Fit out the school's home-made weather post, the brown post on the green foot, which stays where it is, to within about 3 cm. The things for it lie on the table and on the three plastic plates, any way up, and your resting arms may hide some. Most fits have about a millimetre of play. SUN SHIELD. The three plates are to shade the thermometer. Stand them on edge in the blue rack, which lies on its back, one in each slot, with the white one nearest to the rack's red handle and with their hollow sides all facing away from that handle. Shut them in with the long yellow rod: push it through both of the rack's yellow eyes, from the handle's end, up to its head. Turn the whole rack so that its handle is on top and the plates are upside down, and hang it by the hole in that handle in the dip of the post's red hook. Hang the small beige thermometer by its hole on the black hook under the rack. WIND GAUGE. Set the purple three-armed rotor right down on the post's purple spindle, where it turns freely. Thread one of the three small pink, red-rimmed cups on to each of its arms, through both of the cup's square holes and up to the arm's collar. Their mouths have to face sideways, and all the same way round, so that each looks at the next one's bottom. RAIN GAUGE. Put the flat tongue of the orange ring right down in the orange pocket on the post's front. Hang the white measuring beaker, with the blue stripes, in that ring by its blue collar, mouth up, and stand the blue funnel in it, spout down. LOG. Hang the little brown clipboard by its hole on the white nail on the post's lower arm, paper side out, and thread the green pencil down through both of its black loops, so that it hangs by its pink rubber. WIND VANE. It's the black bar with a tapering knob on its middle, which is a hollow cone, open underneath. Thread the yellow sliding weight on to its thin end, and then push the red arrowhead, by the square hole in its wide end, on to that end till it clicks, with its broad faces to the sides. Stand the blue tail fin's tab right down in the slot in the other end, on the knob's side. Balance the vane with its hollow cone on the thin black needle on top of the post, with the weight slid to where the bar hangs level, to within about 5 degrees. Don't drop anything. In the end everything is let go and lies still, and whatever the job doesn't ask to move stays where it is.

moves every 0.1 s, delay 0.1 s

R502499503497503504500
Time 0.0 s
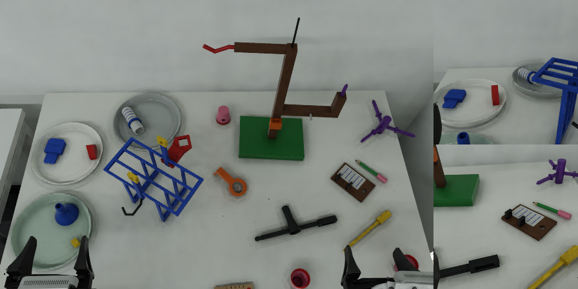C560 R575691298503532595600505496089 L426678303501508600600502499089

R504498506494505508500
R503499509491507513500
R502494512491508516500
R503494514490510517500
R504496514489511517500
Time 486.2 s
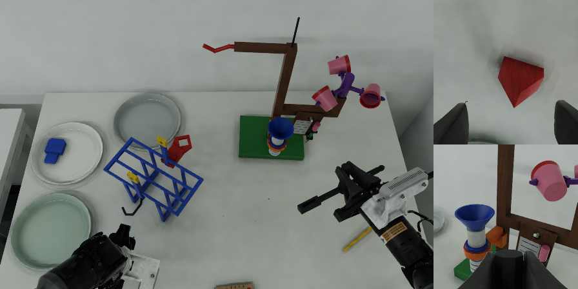C560 R562671334457511590590496544016 L448712299488597519470515406053

L499509496492519512500
L498507496493514510500
L497505496494510509500
L496504496495508508500
L495502496496506507500
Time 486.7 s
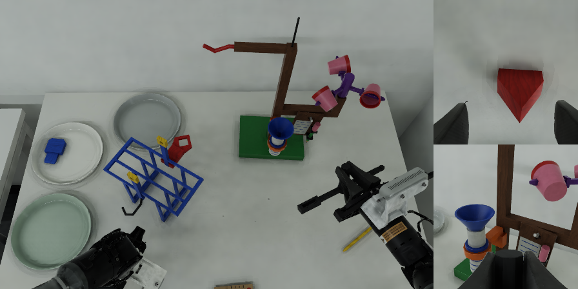C560 R562671334457511590590496544016 L450714299483597516451506413053

L494501496497504506500
L493501495497503505500
L493501495497502504500
L493501495497502504500
L494501496498502504500
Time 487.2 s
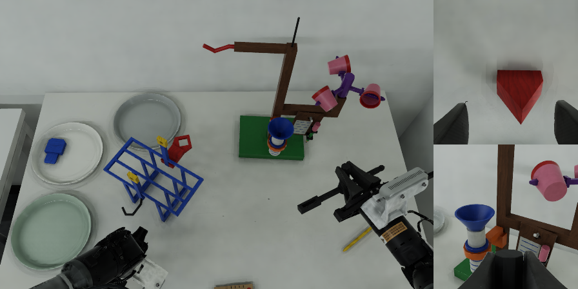C560 R562671334457511590590496544016 L449714299481597515449503414053

L495501497
L497501498
L498501499
L499501499
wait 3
L495511499500499500500
L492519499501498501500
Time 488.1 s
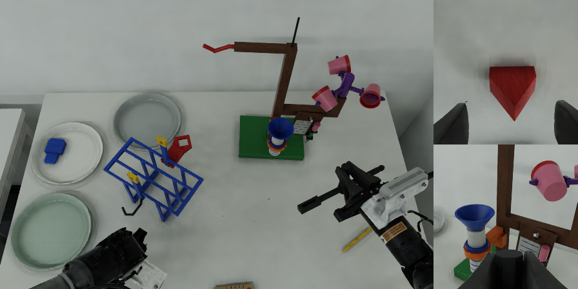C560 R562671334457511590590496544016 L448715298478597514447500415053

L494518501
L497516504
L498515505
L497515504
L498511504
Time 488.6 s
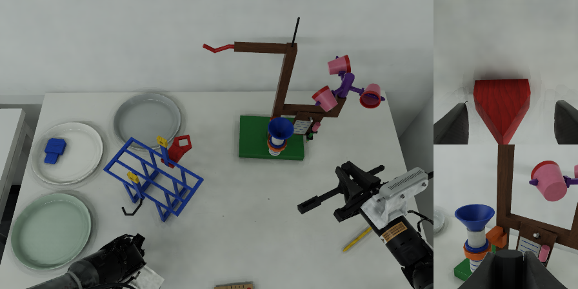C560 R562671334457511590590496544016 L446722298476596514447499415053

L499509504
L500508504
L500509504501499498500
L500509504
L500507503
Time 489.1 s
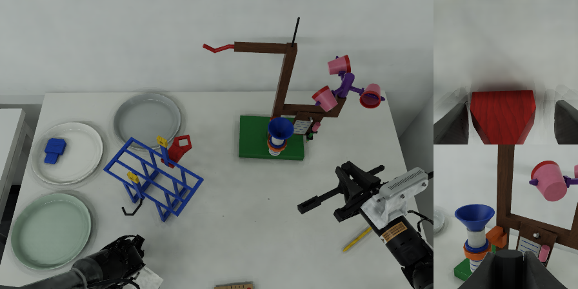C560 R562671334457511590590496544016 L445726298476596514447499415053

L501503503501500499500
L502500503
L502500503
L502500503
L502500503
L502500502
L502500503
L502500502
L502500502
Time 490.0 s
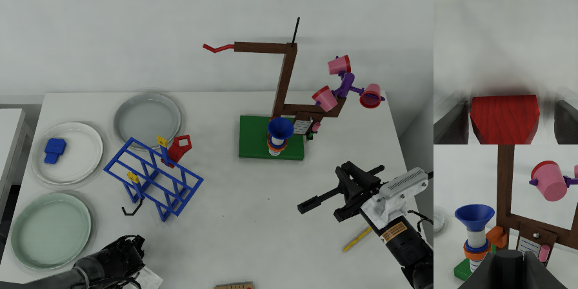C560 R562671334457511590590496544016 L445727299476596514446499416053

L502500502
hold
hold
hold
hold
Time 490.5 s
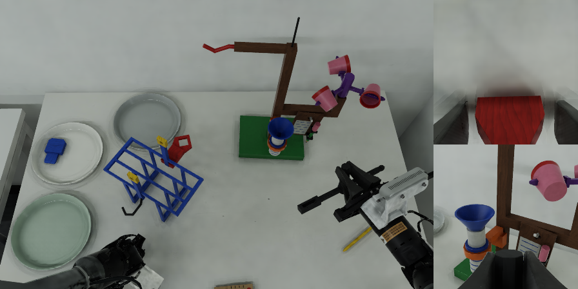C560 R562671334457511590590496544016 L445727299477596515446500416053

hold
L500500500500500500474
L500500500500500500474
L499499499500500501486
L499499499500500501491
L499499499500500501491
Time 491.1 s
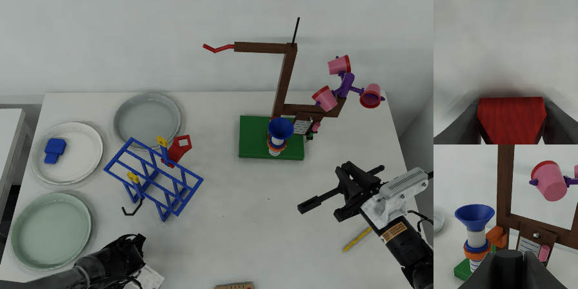C560 R562671334457511590590496544016 L445727300477596515447501415037

L498499499500500501491
L498499499
hold
hold
hold
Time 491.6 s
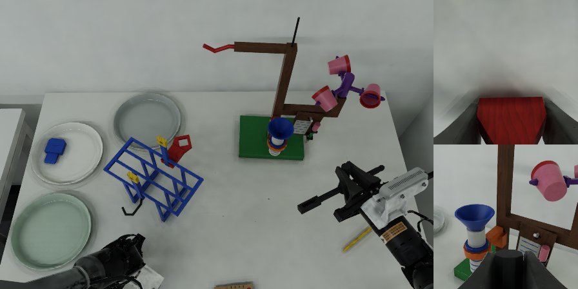C560 R562671334457511590590496544016 L445727300477596515447500415037

hold
hold
R493506496498502495490 L501488502501500499490
R485512491497504491490 L503476504
R482522487493506485490 L506473503503501497490
R483528485491507483490 L508476501503501496490
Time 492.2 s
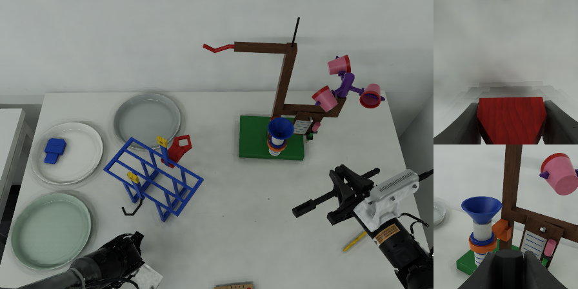C560 R558674332459516590590492543016 L445723300476596517447501415037

R484528485487506483490 L509484499504501494490
R485525485485505484490 L509489499506501493490
R486523482483502485490 L512492501508500491490
R485521480482500486490 L514494502510499489490
R486517479482497487490 L518494504511499487490
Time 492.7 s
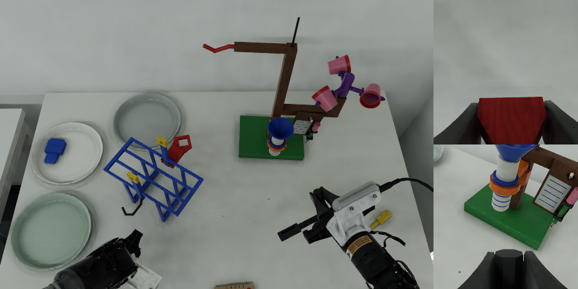C560 R551686325469543585589482541016 L447716300483596523447511416037

R486515478482495486490 L520494506512500486490
R487513478483492486490 L521493507511501485490
R489511478483490485490 L522493508511502485490
R490511478484488485490 L524493508511503484490
R490512478484486484490 L525493508511503483490
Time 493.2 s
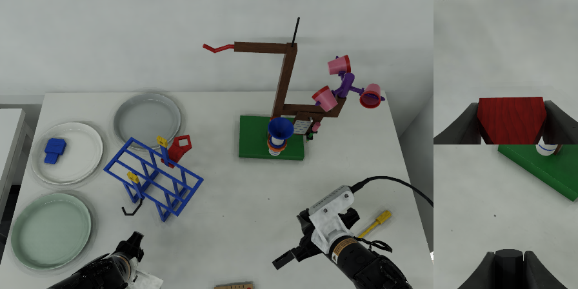C560 R544693315472569567583483552016 L452714300497594535451529418037

R492514479485484482490 L526492507511503483490
R494514479486482482490 L528491507511504482490
R496511480489481482490 L529490507510504482490
R497510480490480483490 L530489507510505481490
R499508481492479483490 L530488507509505481490
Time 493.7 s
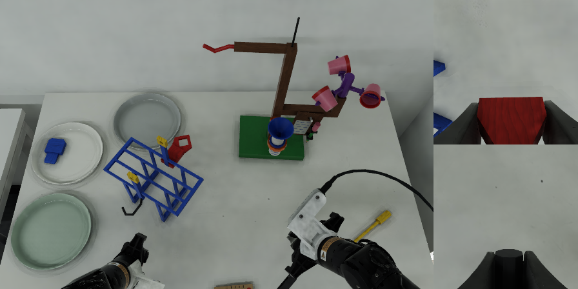C560 R539698306473585545567483572016 L458713301514588545456547423037

R500508481492478483490 L530487507509505480490
R501508482493477483490 L531486506508505480490
R502508482494477483490 L532485505508505479490
R504507484496476483490 L533483504507506479490
R506506485497476483490 L534481503507507478490
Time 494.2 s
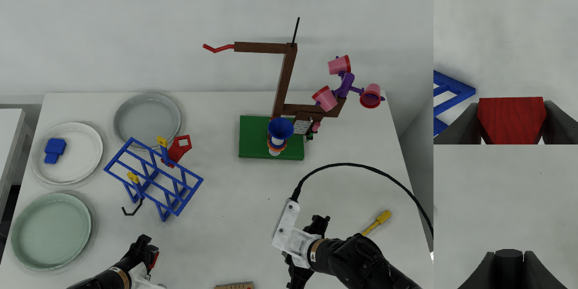C560 R536700300476592530541482589016 L465711302532580551462560429037

R507506486498475483490 L534483502505507478490
R508506486499475483490 L534484501503507479490
R508506486499475483490 L535482500501507478490
R509506487500475483490 L535481499500508478490
R510505488500475484490 L535480496499509477490
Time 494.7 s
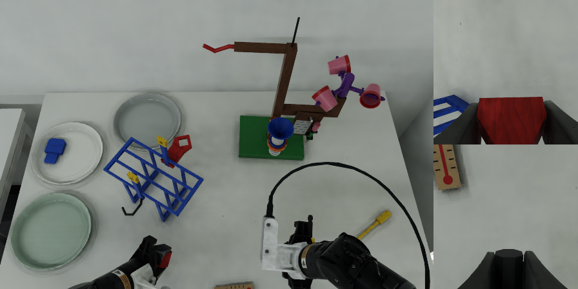C560 R533701294479595522508480598016 L473708302549570551470569434037

R511505488501475484490 L536480493497510477490
R511504489502475484490 L536476493496509477490
R511504489502475484490 L536472495496508476490
R512504491503475484490 L535472494495508477490
R512504491503475484490 L534471495494508477490
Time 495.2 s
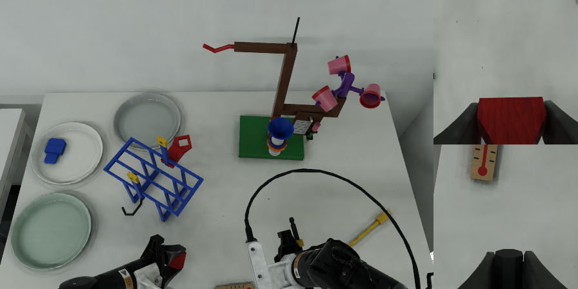C560 R531701290483597518475478594016 L482705300566561543478571434037

R514505491504474484490 L533471494493509477490
R515505491504474484490 L531471494492509477490
R516504491504475484490 L530471493491509478490
R517504491505475485490 L529470493490508478490
R517504492506475485490 L527470493490508478490
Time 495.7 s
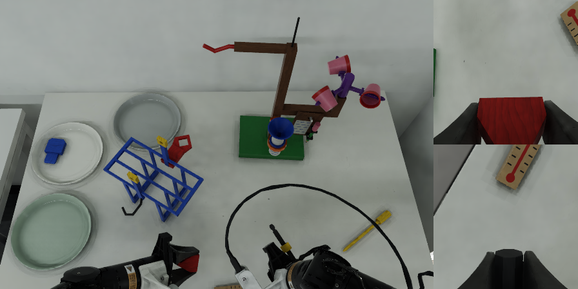C560 R529701286485597518444477580016 L489701297579553531483567428037

R517503493506475485490 L526471493489508479490
R517503494506475485490 L524471494489508479490
R517503494507475485490 L523470494489508480490
R517504495507475484490 L522471495489507481490
R517504496507475484490 L521471496489507481490
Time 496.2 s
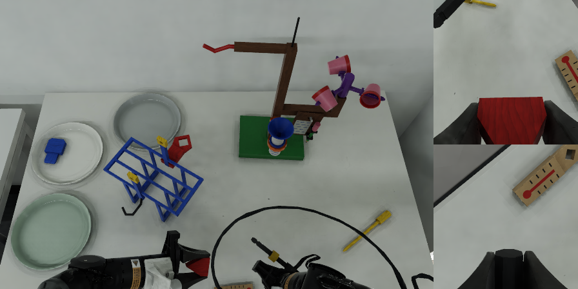C560 R528702282486597520420477556016 L495698294587546517485558420037

R517503497508475484490 L520472494490507482490
R516502498508476485490 L520473493492506484490
R518502501507483487490 L517474495494505485490
R518502502507484487490 L516474498495503486490
R517502502507482487490 L518474498496502486490
